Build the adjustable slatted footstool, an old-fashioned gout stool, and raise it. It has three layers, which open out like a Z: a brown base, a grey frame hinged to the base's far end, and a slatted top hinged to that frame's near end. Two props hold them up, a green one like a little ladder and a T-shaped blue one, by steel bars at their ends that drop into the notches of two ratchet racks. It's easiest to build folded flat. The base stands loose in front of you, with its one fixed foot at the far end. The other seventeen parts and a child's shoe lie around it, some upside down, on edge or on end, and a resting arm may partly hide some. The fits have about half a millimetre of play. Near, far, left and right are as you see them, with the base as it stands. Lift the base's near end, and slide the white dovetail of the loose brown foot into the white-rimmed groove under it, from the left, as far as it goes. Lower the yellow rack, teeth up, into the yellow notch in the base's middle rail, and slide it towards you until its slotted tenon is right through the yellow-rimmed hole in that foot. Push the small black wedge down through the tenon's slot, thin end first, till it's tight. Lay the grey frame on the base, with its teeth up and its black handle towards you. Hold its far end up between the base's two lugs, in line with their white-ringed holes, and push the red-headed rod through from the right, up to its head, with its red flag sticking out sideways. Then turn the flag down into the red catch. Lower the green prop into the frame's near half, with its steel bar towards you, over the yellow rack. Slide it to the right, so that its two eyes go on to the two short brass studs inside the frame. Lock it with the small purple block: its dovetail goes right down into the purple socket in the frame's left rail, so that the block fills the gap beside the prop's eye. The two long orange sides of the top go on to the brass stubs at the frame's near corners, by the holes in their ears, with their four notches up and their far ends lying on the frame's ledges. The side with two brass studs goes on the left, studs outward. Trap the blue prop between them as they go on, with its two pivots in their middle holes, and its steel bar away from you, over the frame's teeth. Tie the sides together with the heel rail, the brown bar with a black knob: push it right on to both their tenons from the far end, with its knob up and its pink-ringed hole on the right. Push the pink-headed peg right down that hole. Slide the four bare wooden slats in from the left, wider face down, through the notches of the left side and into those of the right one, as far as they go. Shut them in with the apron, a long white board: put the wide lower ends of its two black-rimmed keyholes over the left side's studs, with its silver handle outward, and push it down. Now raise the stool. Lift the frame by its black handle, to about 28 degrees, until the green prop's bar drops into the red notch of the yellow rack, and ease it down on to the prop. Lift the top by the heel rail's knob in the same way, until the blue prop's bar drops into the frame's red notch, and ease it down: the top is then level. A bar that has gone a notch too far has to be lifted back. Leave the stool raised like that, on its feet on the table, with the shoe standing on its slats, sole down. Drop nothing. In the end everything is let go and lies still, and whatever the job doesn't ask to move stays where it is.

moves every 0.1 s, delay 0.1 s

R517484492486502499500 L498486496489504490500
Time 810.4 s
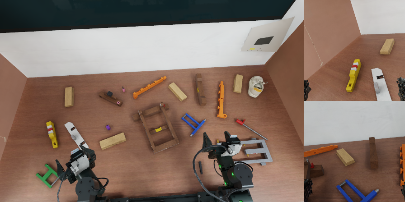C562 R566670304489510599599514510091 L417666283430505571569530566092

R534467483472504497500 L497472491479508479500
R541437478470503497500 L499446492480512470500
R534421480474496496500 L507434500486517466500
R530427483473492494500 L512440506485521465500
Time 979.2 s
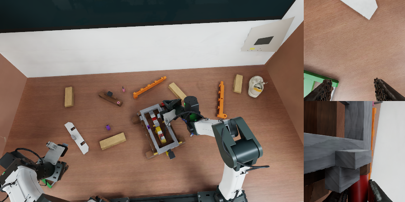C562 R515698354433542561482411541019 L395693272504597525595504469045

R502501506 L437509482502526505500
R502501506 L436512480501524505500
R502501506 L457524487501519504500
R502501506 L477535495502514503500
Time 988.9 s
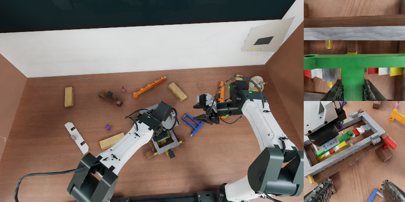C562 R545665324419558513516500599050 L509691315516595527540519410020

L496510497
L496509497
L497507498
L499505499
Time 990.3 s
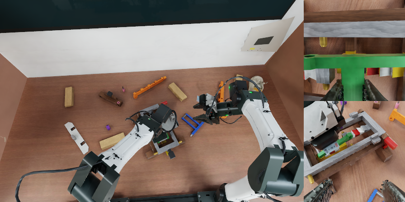C562 R545665324419558513516500599050 L508695314515595527540519410020

L500510499
L500509499498500500490
L500508500
L500509500
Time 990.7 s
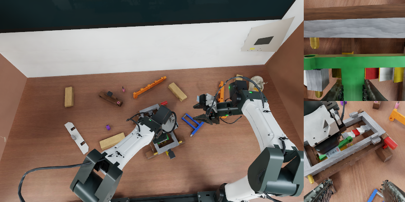C562 R545665324419558513516500599050 L508698314514595526540519410020

L500506500
L499503499
hold
hold
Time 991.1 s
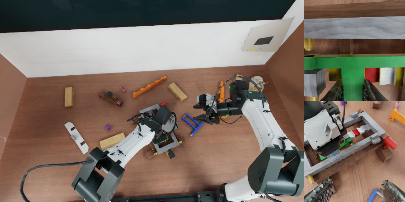C562 R545665324419558513516500599050 L508700314514596526540518410020

hold
L503499502501500498490
L506499502501501498490
L508498502501502497490
L510498501501502497490
L511497502501503496490
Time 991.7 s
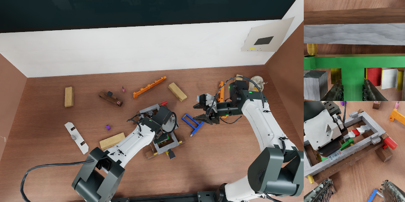C562 R545665324419558513516500599050 L509700315516595528540520411020

L512497501501503496490
L512497501501503496490
L511497501501503496490
L511497501501504496490
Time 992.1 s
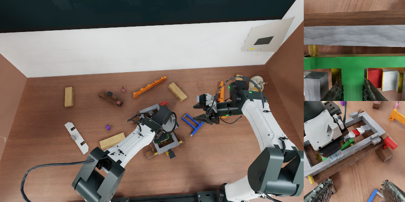C562 R545665324419558513516500599050 L509700315516595528541520411020

L511497500501504496490
L511496500501504496490
L511496500500504496490
L511496500500503497490
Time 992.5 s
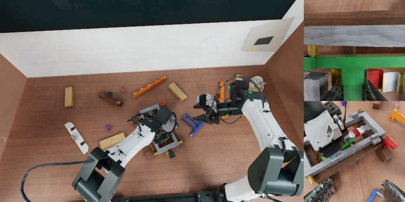C562 R545665324419558513516500599050 L509700315516595528541520411020

L511496500500503497490
L508497499500503498490
L505497498499502499490
L502498497498502500490
L500498496498501500490
L498499495497501501490
L498499496
L498498497
L497498499
L497498499
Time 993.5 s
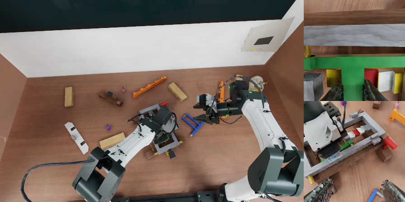C562 R545665324419558513516500599050 L509701314517595526540518410020

L497498500
L497498500
L497498501
L497498502
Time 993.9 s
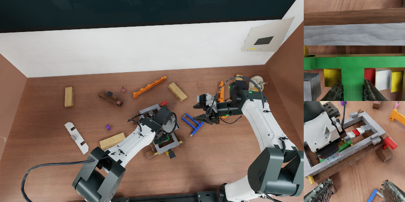C562 R545665324419558513516500599050 L510700314517595525539517410020

L497498502
L497499502
L497499502
L497500502
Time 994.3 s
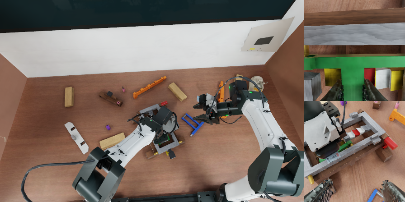C562 R545665324419558513516500599050 L509700314516595525539517409020

L497500502
L497500502
L497500502
L498500501
L498500501
L498500502
L498499502501499501490
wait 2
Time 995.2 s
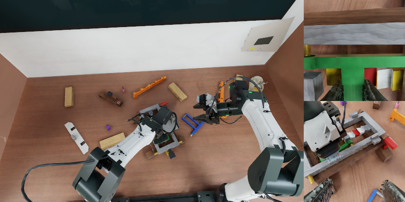C562 R545665324419558513516500599050 L509700314516595526539518410020

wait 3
L502500500500500499490
L504500499
L506500500500501498490
L507500502501501497490
L509500503502502497490
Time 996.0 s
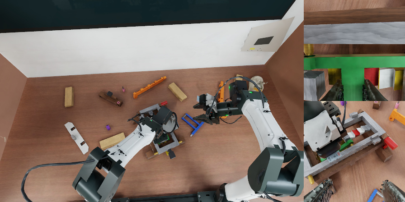C562 R545665324419558513516500599050 L509700315516595527539519410020

L509500503502502497490
L509500503502502497490
L509499502502502497490
L507499502
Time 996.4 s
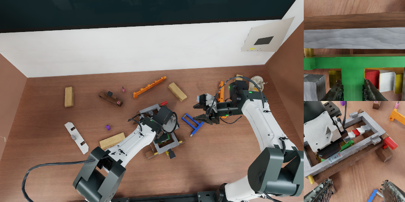C562 R545665324419558513516500599050 L510700315516595527539519410020

L506499502
L506499502
L506499502
L506499502
L502500500
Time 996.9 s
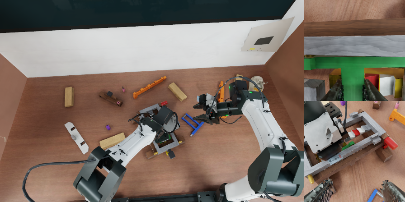C562 R545665324419558513516500599050 L511700315518594528539519410020

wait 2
L503500499
L504500497499502499490
L504500498
L504500498
L504499498
L504499498
L504500498
L504500498
L504500498
L504500498
L504500498
L504499498
L504499498
L504499498
L504499498
L504499499
L503499499
L504499499500500499490
L504499500500499498490
L503499500
L503499500
L503499499
L503499499
L503499499
L502499499
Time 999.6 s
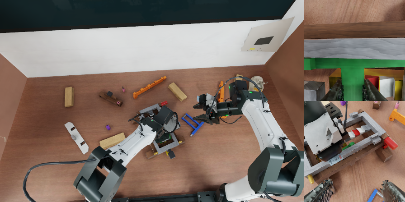C562 R545665324419558513516500599050 L512700316518594528539519410020

hold
hold
hold
hold
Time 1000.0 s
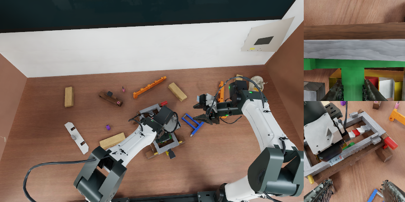C562 R545665324419558513516500599050 L512700316518594528539519410020

hold
hold
L499500500499499501518
L497501500498498503518
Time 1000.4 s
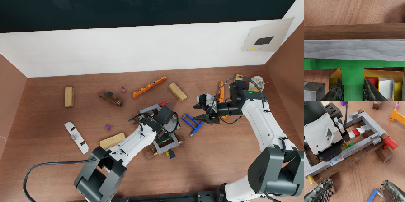C562 R545665324419558513516500599050 L512700316519594528539519410022

L497501500498498503515
L483507504499495507500
L479510504499494508500
L475512505499493510500
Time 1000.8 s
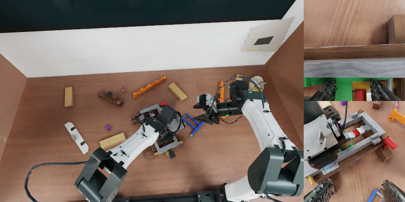C562 R545665324419558513516500599050 L518697314527593526536515408037

L473512507500493510500
L473511507500493510500
L475510508501493510500
L478510506501494509500
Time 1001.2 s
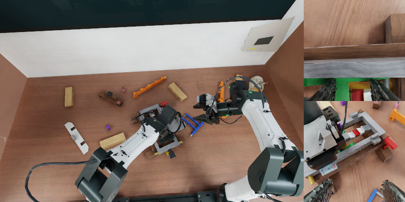C562 R545665324419558513516500599050 L518697314525594525536515408037

L480509507501494508500
L481509506501495507500
L483509505501495506500
L486509503500496506500
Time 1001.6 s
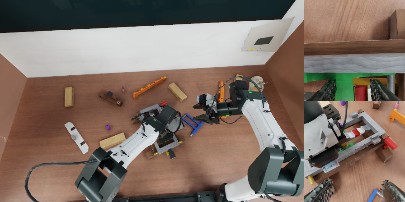C562 R545665324419558513516500599050 L515698315521594526538517409037

L491507500500498504500
L502499498
L506495498
L506495498501501497500
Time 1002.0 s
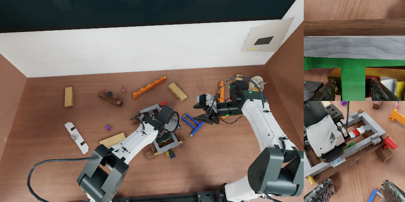C562 R545665324419558513516500599050 L511701316515595526540518410037

L506495498501501497500
L505494499
L504493500
L504493500
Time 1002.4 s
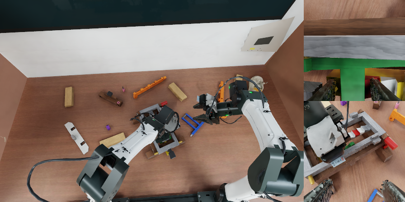C562 R545665324419558513516500599050 L511701316515595526540518410037

L503493500
L503494500
L503497499
L502499499
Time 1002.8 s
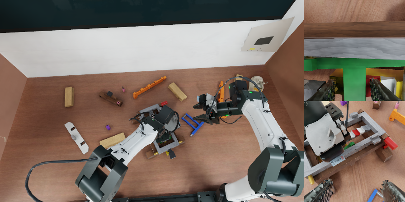C562 R545665324419558513516500599050 L511700316516595527540519410037

hold
hold
hold
R500500500500500500492 L499487498501500499500
R500500500500500500492 L497474496503500498500
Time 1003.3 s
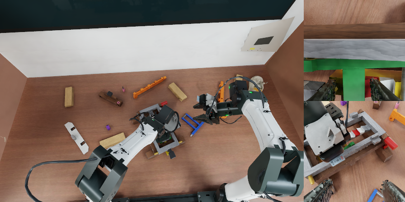C562 R545665324419558513516500599046 L512699316517595527540519410037

L490459499503499498500
L484451504503497498500
L473447516501494498500
L464442529502491497500
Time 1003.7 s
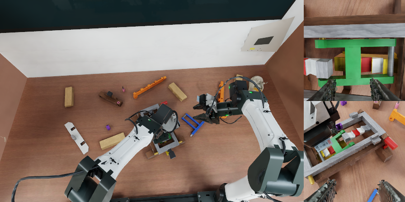C562 R545665324419558513516500599043 L507686313517595527542518411037

L453443534502490497500
L450446532502491497500
R476500499500505499500 L446451528501491497500
R452500499499510499500 L444454526501491497500
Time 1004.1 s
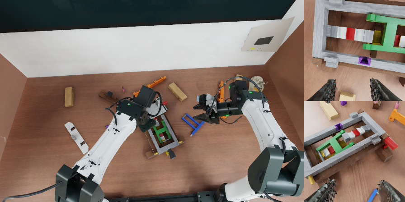C562 R544666326420557516517496598043 L490670322515595528556515419037

R434503492493516499500 L440458522501490497500
R434511490485522499500 L438462519501490497500
R439522493481526497500 L436469514500490497500
R443528498481529496500 L435473511500490497500
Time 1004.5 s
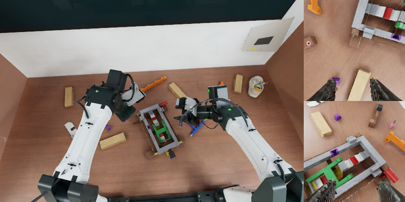C562 R518664322420555524523491597042 L468656326513595530569513429037

R445530502484531495500 L433479506499490497500
R447529505487532495500 L432483503499490497500
R448533509488532494500 L431489498499489497500
R449539512489532493500 L431492495499489496500
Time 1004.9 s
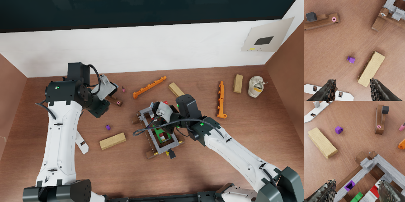C562 R495669317426559532539499592042 L445648325511594532581510442037

R448536515492532493500 L431496488499489496500
R444524519498531495500 L432498485500489496500
R443520520500531496500 L434504478500488495500
R443522519500530497500 L435505474501488495500
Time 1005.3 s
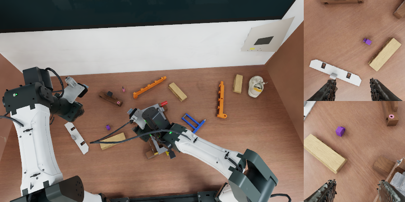C562 R473680315438568540556503582042 L421646318509594534591507459037

R444525518501529497500 L439511467501488495500
R445528516501529496500 L444517461501488495500
R445531514501528496500 L449523458503489496500
R445532513502527497500 L453526456504489497500
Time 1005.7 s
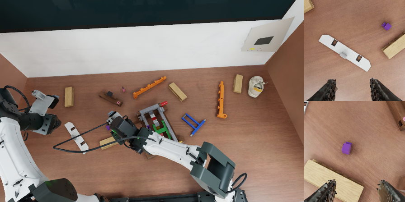C562 R452689315452573549572501570042 L400651305506593537598502478037

R460536519504522499500 L461536457504490497500
R475540525505517501500 L467545460504491498500
R493530523504512500500 L482533475502496498500
R500517518504509499500 L495516487
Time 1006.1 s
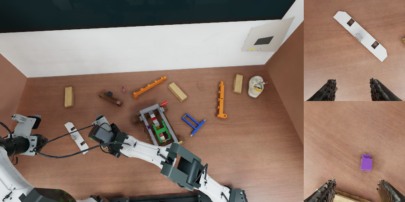C562 R440701316459574554580500561042 L389664291503592540600500493037

R501504515505508500500 L499502498502503500500
R501500515505507500500 L499500500502503500500
R502503514504507500500 L499500500501503500500
R502504513504506499500
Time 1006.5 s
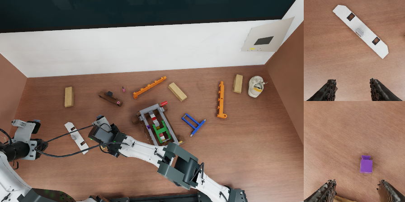C562 R439701317459573556581500559042 L389664291503591541600500491037

R503506511503505499500
R504506508502504499500 L498501499
R503503505 L498501499
R501500503 L498501499
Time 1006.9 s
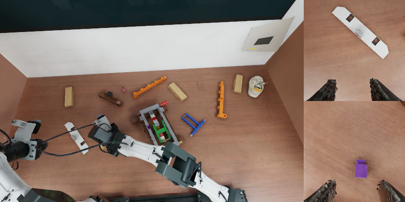C562 R440703319463572559583498555042 L389664291504591542599501490037

hold
hold
hold
hold
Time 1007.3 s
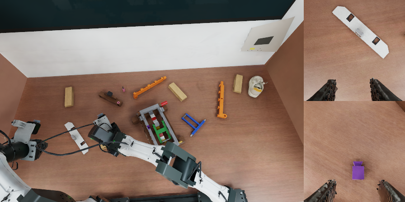C562 R440702320463571560584498554042 L389664291504591542599500490037

hold
hold
hold
hold
hold
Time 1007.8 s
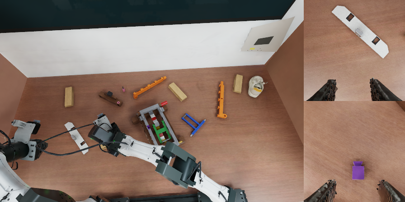C562 R440702320463571560584498554042 L388664291504591541599500490037

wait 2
R498507502
R496514505
R497519507499499501500
R498519506
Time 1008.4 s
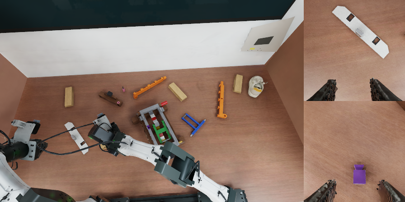C562 R439705322462570560584499554042 L388664291504591542599500490037

R498516504
R498510500
R497507499
R496505500
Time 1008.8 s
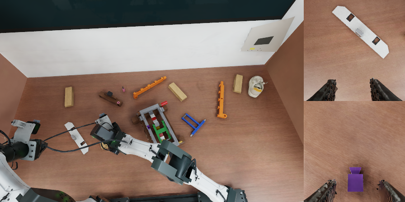C562 R439710323463571560585499553042 L388664291504591542599500490037

R496506501
R497509501499498500500
R497510502
R497507500
